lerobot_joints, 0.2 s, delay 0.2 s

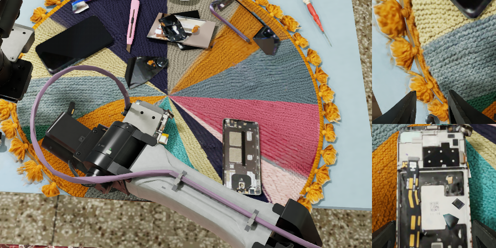R joints 55 111 101 -74 30 79, 293 -35 52, 46 -21 -86, -43 -90 -2, 70. L joints -18 117 117 -79 -1 -1, 411 179 63, 18 -5 -98, -28 -96 -1, 29. Camera -1 -1 861, 39 -15 -91, -6 -99 14
{"right_j1.pos": 55.2, "right_j2.pos": 111.5, "right_j3.pos": 101.5, "right_j4.pos": -73.8, "right_j5.pos": 30.1, "right_j6.pos": 79.4, "right_grip.pos": 78, "left_j1.pos": -18.2, "left_j2.pos": 117.4, "left_j3.pos": 117.1, "left_j4.pos": -79.0, "left_j5.pos": -0.7, "left_j6.pos": -1.4, "left_grip.pos": 32}

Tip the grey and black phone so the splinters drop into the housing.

{"right_j1.pos": 53.4, "right_j2.pos": 105.0, "right_j3.pos": 97.8, "right_j4.pos": -85.3, "right_j5.pos": 29.3, "right_j6.pos": 100.4, "right_grip.pos": 66, "left_j1.pos": -18.2, "left_j2.pos": 117.4, "left_j3.pos": 117.1, "left_j4.pos": -79.0, "left_j5.pos": -0.7, "left_j6.pos": -1.4, "left_grip.pos": 32}
